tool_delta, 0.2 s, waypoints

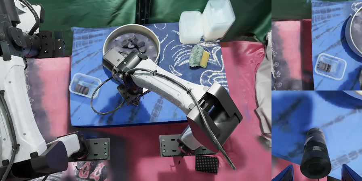R -9 775 225, 3 100 -3, 84 -1 54, 54. L -266 563 311, -1 89 46, 100 -1 3, 98. Camera 869, -1 95 30, 100 1 0

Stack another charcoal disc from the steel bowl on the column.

R535524463498500486499 L500500500500500500500
